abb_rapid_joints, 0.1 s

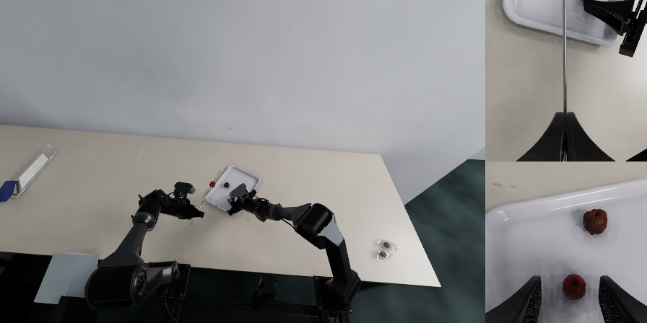R joints 48 125 -66 1 -17 -2, 352 101 36, 54 59 -60, 74 -67 -1, 45. L joints 7 68 -36 -31 56 37, 216 237 141, 25 -39 -89, -28 -91 32, 1. Camera -116 30 919, 62 4 -79, 7 -100 1
T_ROB_R: MoveAbsJ [48.0,125.2,-65.7,1.4,-16.7,-1.7], vmax, fine, tool0;
T_ROB_R: g_MoveTo 45.3;
T_ROB_L: MoveAbsJ [7.5,68.2,-36.4,-31.2,56.5,37.5], vmax, fine, tool0;
T_ROB_L: g_MoveTo 1.1;

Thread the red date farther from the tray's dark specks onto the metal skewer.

T_ROB_R: MoveAbsJ [47.8,127.6,-67.7,1.3,-17.6,-1.9], vmax, fine, tool0;
T_ROB_R: g_MoveTo 44.8;
T_ROB_L: g_MoveTo 0.0;
